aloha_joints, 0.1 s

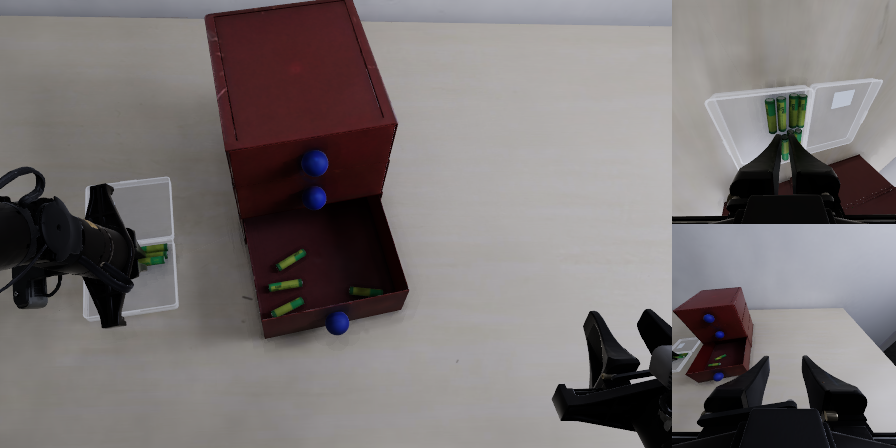R joints 4 14 -19 1 35 1, 175 -286 244, 91 8 -41, 8 -100 -2, 41. L joints -14 104 -40 -24 15 -92, 306 205 24, 29 -16 -94, 95 20 26, 9. Camera 14 -19 722, 46 -3 -89, 3 -100 5
[-0.245, 1.807, -0.690, -0.411, 0.256, -1.612, 0.09, 0.075, 0.237, -0.327, 0.015, 0.615, 0.011, 0.41]

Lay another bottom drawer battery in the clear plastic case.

[-0.251, 1.806, -0.689, -0.408, 0.255, -1.619, 0.22, 0.075, 0.237, -0.327, 0.015, 0.615, 0.011, 0.42]
